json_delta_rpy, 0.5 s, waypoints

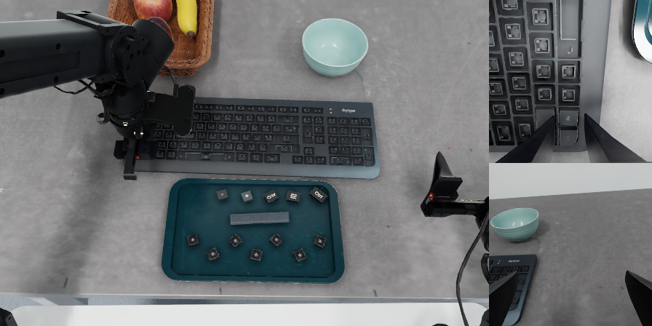R 239 -304 127, 97 0 -24, -2 -100 -7, 88. L 322 165 30, 5 2 -100, -100 3 -5, 21. Camera -33 5 623, 48 0 -87, -1 -100 0

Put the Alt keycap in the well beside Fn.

{"left": {"position": {"x": -36.3, "y": -59.4, "z": 35.1}, "rotation": {"roll": -0.3, "pitch": 1.3, "yaw": 7.5}, "grip": 0.26}}
